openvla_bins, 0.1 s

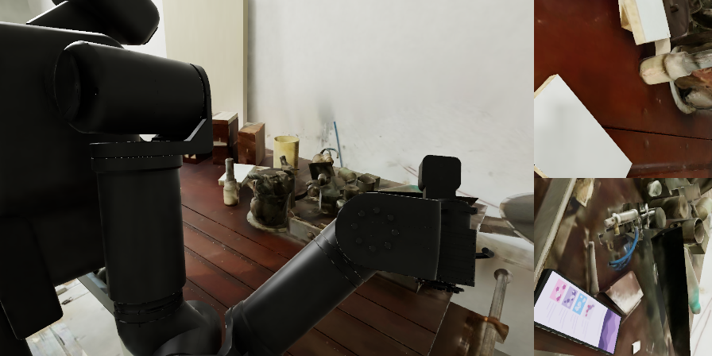R 272 137 589, 26 24 94, 95 11 -29, 95. L -375 -17 1079, 74 66 -10, -50 45 -74, 95. Camera 478, 0 -92 -39

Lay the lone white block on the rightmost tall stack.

128 128 128 128 128 128 255 130 133 125 130 142 134 255
